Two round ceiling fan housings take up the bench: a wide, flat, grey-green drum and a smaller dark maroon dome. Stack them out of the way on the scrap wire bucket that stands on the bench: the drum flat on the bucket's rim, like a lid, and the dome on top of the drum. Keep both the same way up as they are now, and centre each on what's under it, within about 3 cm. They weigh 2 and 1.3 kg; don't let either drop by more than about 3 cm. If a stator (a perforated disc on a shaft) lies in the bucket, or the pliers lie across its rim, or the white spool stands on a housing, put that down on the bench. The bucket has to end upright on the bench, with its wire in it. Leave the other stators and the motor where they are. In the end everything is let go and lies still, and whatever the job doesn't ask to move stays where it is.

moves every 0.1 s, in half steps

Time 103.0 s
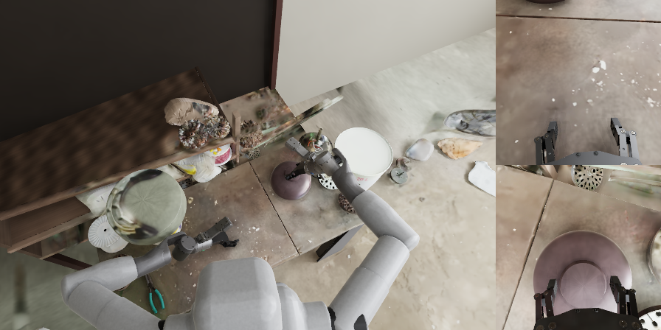C560 R538777399464587535571500571073e596702305 L474799335561568540555501416073e373715272

R500516498
R500516498
R500516498
R500516498
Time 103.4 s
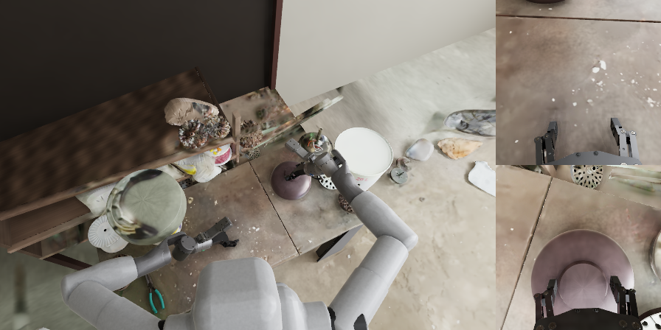C560 R538780399464587535571501571073e595703305 L474799335561568540555501416073e373715272

R500514496
R500508498500500500473
R500504498500500500473
R500504498500500500477
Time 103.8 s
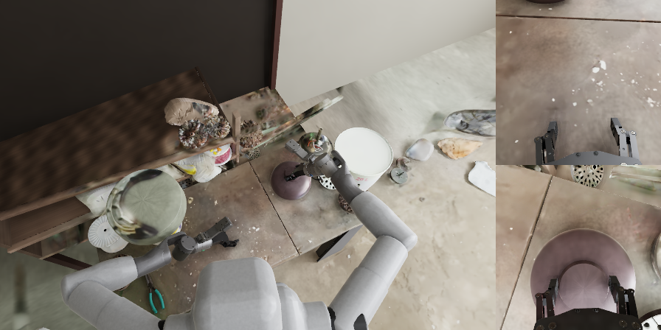C560 R538780399464587535571501571070e595703305 L474799335561568540555501416073e373715272

R500504498500500500477
R500504498500500500477
R500504498
R500504498
R500504498
R500504498
R500504498
R500504498
R500504498
R500504498
R500504498
R500504498
R500504498
R500504498
R495502492
R487500483
R476500470498496500490
R465498459498494502490
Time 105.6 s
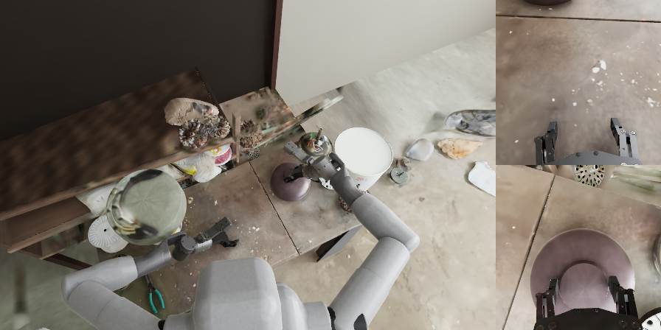C560 R537780397465587536571499571069e596703304 L474799335561568540555501416073e373715272

R454500450498494502490
R500500500500500500490
R500500500500500500490
R512500507504504496490
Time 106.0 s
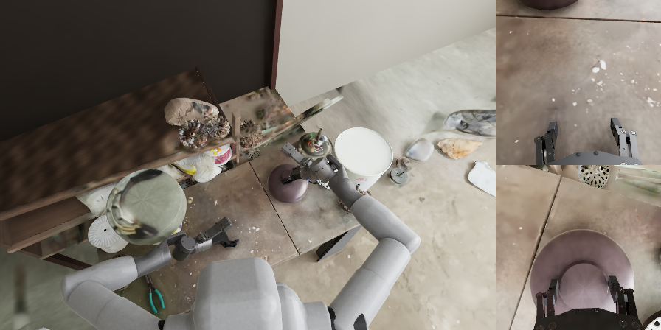C560 R534780395465586537570498571068e597704303 L474799335561568540555501416073e373715272

R504500496
R504502498
R504502498
R504502498
R498502494
R495504488
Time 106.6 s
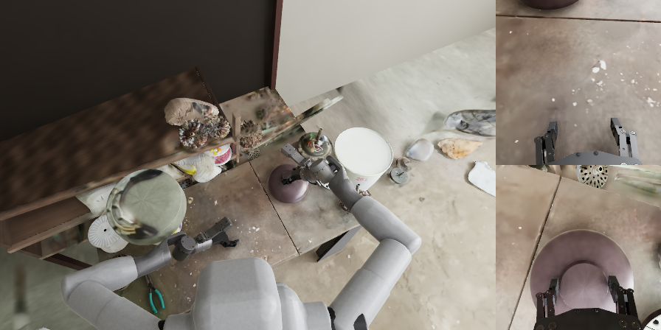C560 R534780394466586538571497571068e598704302 L474799335561568540555501416073e373715272

R486504479
R478506472496498500490
R467506463496494502490
R461506459496494502490
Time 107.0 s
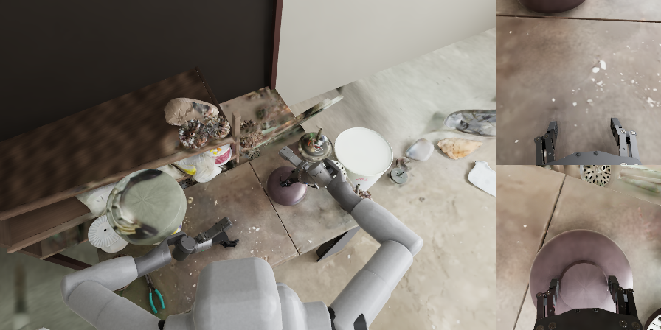C560 R533779392467586538571496571067e599704301 L474799335561568540555501416073e373715272

R459506455494494502490
R500500500500500500490
R500500500500500500490
R510498505502504496490
